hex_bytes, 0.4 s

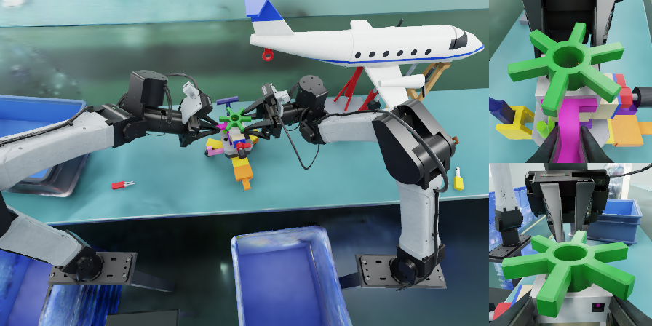R -6 534 425, -97 0 -24, -24 0 97, 48. L -82 527 405, 84 50 23, 26 1 -97, 14. Camera 714, -1 87 49, 100 1 0

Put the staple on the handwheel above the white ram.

8028157EE7E3800806A168078007FF800800800C0A
